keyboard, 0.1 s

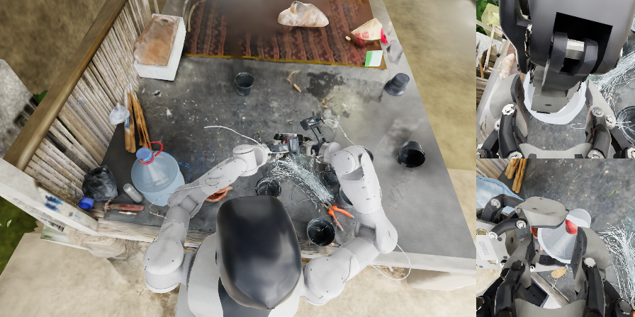R 237 827 519, -58 54 61, 81 30 50, 44. L 239 847 526, 82 30 49, 22 64 -74, 69. Camera 1415, 2 88 47, 100 -2 0

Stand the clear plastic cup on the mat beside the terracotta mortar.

R> d4 r5 s5 x1 L> x2
